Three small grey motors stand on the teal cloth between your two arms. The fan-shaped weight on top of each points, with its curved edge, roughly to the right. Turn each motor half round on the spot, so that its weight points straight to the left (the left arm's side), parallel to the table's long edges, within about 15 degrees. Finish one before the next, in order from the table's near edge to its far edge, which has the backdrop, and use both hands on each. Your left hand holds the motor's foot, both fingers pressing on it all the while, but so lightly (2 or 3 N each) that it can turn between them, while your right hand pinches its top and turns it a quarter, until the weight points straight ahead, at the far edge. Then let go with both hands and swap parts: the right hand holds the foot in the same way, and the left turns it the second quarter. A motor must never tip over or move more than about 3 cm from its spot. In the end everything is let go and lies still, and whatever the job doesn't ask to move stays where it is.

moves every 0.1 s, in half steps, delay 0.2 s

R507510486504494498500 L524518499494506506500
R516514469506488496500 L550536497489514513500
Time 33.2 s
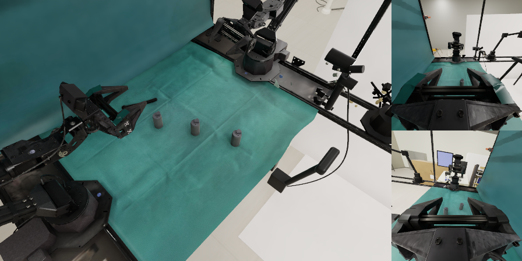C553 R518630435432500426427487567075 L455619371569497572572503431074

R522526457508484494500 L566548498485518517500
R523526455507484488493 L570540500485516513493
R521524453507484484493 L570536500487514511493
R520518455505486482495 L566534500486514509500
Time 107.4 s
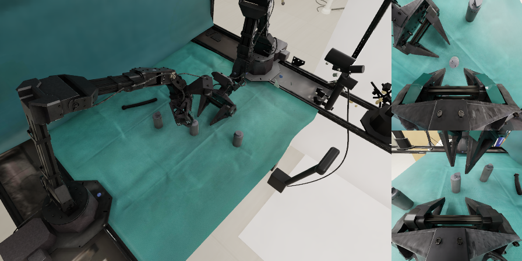C553 R508693409439534429425502566060 L495672399531595502502501400054

R458512468500506496500 L522524501
R462508466 L522522503
R470510474 L520522499
R475508477 L516518499
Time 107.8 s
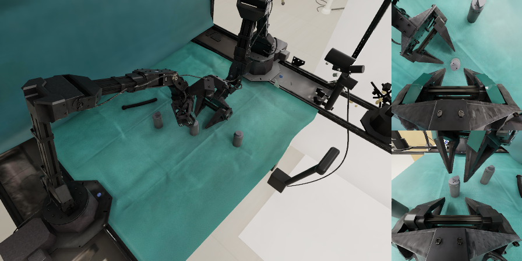C553 R503693404438535430426502567060 L497675400531595502502502400054

R481504479498502500500 L514518499
R481504483 L514514499
R483504485496502502500 L514514497498500500500
R485502485 L512514497
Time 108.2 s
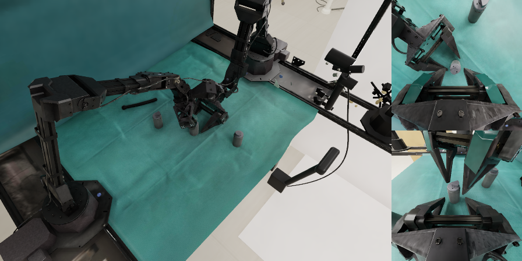C553 R499694400438534430426503567060 L498678400531595503503502400054

R487502487 L512510497
R489500491498500500495 L512508497500498498495
R494502494498500500495 L510502499500500498495
R496502498498502500495 L508502500498500500495
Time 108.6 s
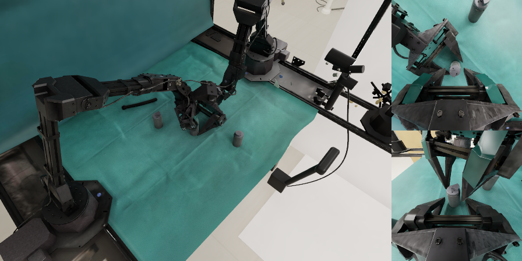C553 R498694398438533429426503567058 L499680400531595502503502400052

R496502498498502500495 L508502498498500500495
R496502498498502500495 L506502498
R498504498 L506502498
R500500496 L506502496
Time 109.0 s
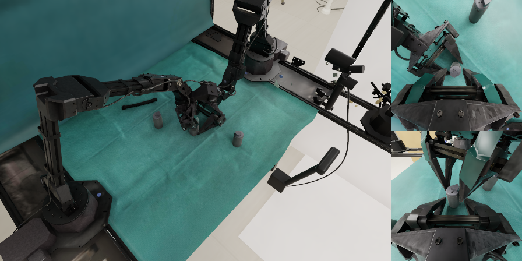C553 R497694398438534429426503567051 L499680400531595502503501400046

L506502496
L506500498
R498498498498500502495 L500500496
R500500498498500502495 L496498494
R500498498498500500495 L498498494
R500500500498500500495 L500498494
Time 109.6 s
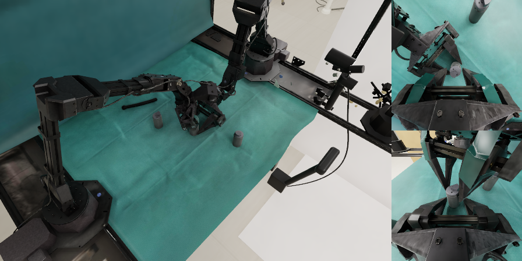C553 R497694398437533429426503567046 L499680400531595502503501400045

R500498498498502500495 L500496496
R500502500500502500495 L498496496
R502502500500500500495 L500496496
R498500500500500500495 L500498494
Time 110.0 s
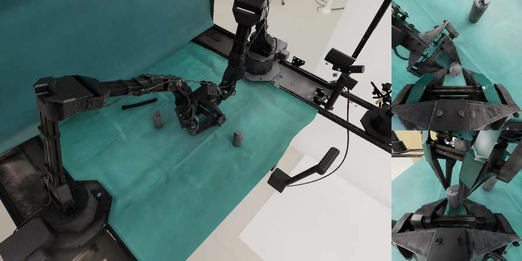C553 R497694398437533429426503567040 L499680400531595502503501400045

R500500500500502500495 L500494496
R498502500500502500495 L498498496
R496500502498502500495 L500496496
R496502502500502500495 L500496496
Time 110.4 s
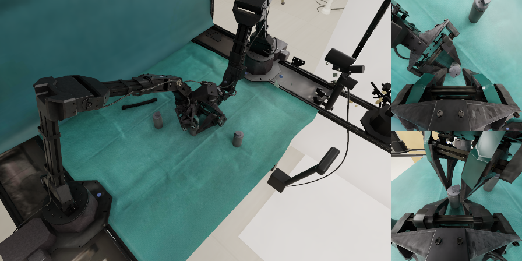C553 R498694397438533429425503566035 L499680400531595502503501400045

R496500502498502500495 L500496496
R496502504500502498495 L498498496
R496502502500502498509 L500498494
R496500502 L498496496
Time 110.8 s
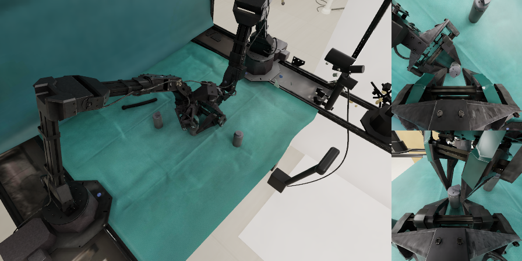C553 R498694397438533429425503566034 L499680400531595502503501400045

R496502504 L500496498
R496500504 L500496496
R496500502 L502498496
R496500502 L500496498
R496500502
R496502502 L502496496
R496500504 L500496498
R494502502 L502496496
R496500502 L500496498
R496500504 L500496498500500500492
R496500502 L502498496500502500492
R496502502 L502496498502500500484
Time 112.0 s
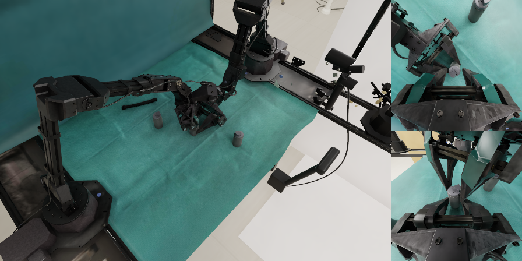C553 R498694397438533429425503566035 L498681400531595501503501400042

R496502504 L502494498500500500484
R496500502 L502496496500484500484
R496502504 L502500496500470500492
R496500502 L502500496502460500492
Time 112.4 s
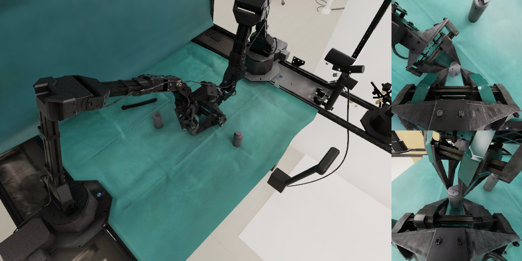C553 R498694397438533429425503566035 L498681400530595502506500400034

R494498504 L500502498502458500492
R496498502 L502502498502458500490
R494498502 L500504498500460500490
R496500502 L502502496500460500490
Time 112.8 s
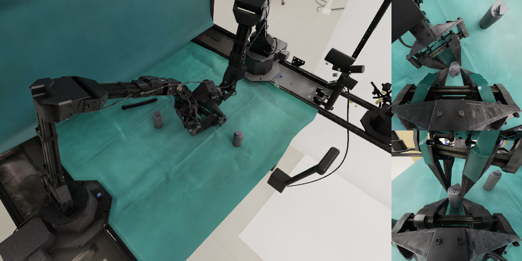C553 R498694398438533429425502566034 L498681400529595511534501406034

R494498502 L500504496500460500490
L502502496500460500490
L500502496500460500490
L504504498500460502490
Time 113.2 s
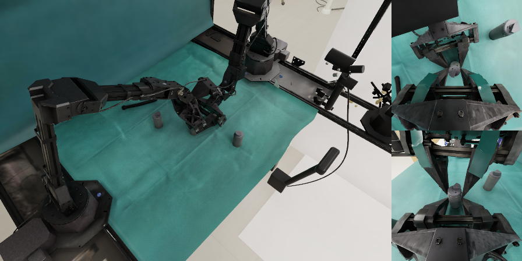C553 R498694398438533429425502567034 L497681400525595518558500419034

R496498500 L504506498500460502490
L506508498500460502490
L506508500500460502490
L506508498500460502490
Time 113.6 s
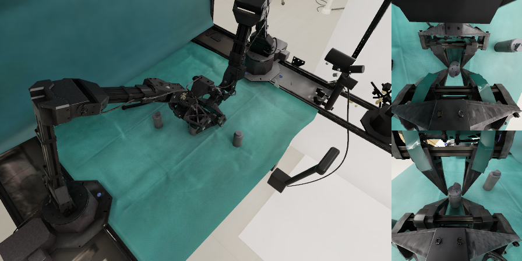C553 R498694398438533429426503567034 L496681400520595524579500438034

L506508498500460502490
L506508500500460502490
L506508498500462502490
L504510498500462504490
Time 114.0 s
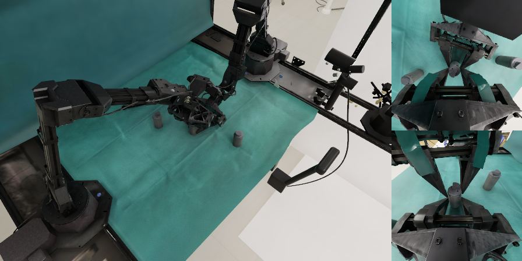C553 R497694398437533429426503567034 L496681400513595529593499462034

L506510496500460504490
L506508498500460502490
L506508496500462502490
L506506496500476502490
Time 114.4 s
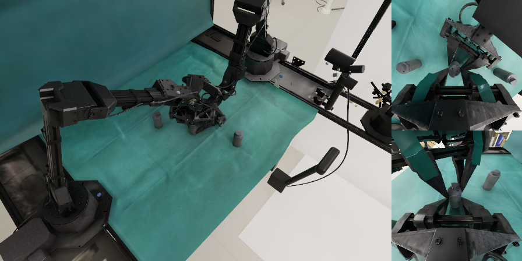C553 R497694398437533430426503567035 L496681400505595531599499489034

L506508496500492504490
L508510496
L506508498
L508508498
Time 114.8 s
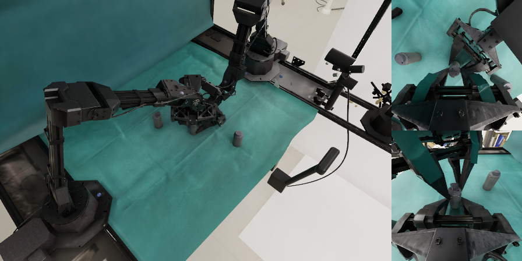C553 R497694398437533429426503567035 L496680400501595531600499499034

L506510496
L506508498
L508508498
L506508496
L506508498
L506508498
L506508498
L508508498
R500500500500500500520 L506506498500502502514
R498498502500500502520 L506506496500500502514
R498498500498500502511 L508504496500502502510
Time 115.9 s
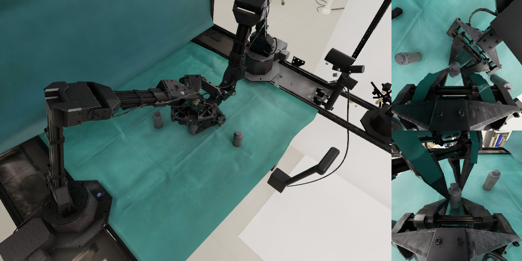C553 R497694398437533429426503567042 L496681400501595531600499500037

R500500502 L504506500
R515492521502500496500 L502488494506512496506
R530484538504500492500 L501470488511520487506
R530476542505502482500 L493464484517530481508
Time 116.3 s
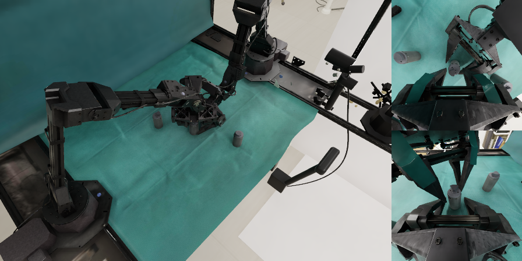C553 R498693398437532429426503567053 L496681399501595531600499499049

R524476541505504474500 L489464485519534479506
R514474535504506470500 L479474483521536479506
R504470532502508470500 L469480486523534479500
R494468528502510470500 L455488490525532479500
